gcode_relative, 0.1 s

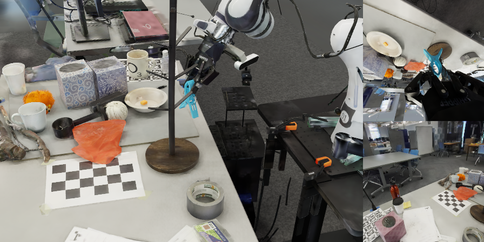R 458 -246 188, 54 18 -82, -34 94 -1, 33. Camera 810 973 898, -21 -81 -55, -97 26 0

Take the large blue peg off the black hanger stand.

G91 G1 X0.0 Y0.0 Z0.0 A0.0 B0.0 C0.0 S0.0
